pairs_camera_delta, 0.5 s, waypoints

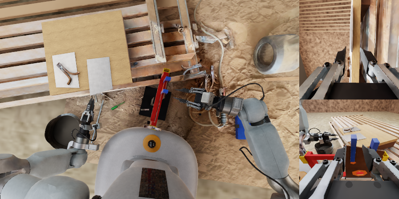R 112 -23 751, -95 -22 23, 25 -97 9, 32. L -298 6 924, 21 -97 8, 0 9 100, 28. Camera 1233, 0 -8 -100

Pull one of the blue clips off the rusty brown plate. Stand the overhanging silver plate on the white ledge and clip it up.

R: position x=-42 y=-10 z=+10 | L: position x=+10 y=-49 z=+3 grip=+1
